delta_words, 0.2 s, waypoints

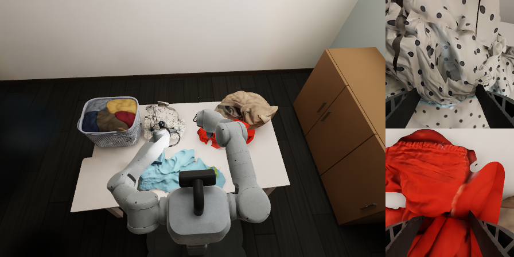R 124 1239 790, 21 93 30, 16 -34 93, 62. L -179 1232 787, -1 74 68, 98 -12 16, 70. Camera 1309, 0 84 54, 100 0 0

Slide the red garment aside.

R right 8 down 3 near 4 tipnear 1 close 1 L right 2 up 1 away 3 tipaway 0 close 1
